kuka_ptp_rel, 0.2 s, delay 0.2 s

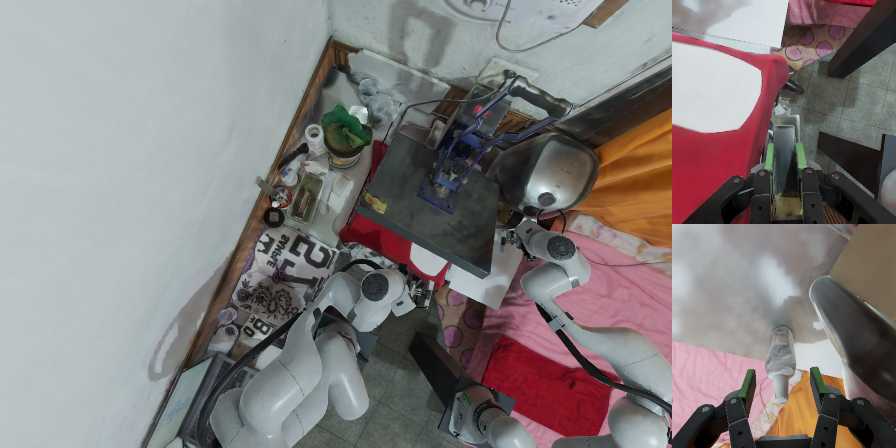R joints 146 -51 -119 -100 -67 116 -58, 660 -166 80, 16 -20 -97, 91 41 6, 62. L joints -42 -49 45 -168 12 136 66, 328 208 198, 8 -41 -91, -98 -20 0, 24. Camera 377 489 1319, 3 2 -100, 41 -91 0

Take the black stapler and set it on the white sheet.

R: PTP_REL {A1 -6.14, A2 -1.36, A3 4.97, A4 -1.61, A5 5.35, A6 0.33, A7 -1.84}
R: GRIP(49.7)
L: GRIP(0.4)
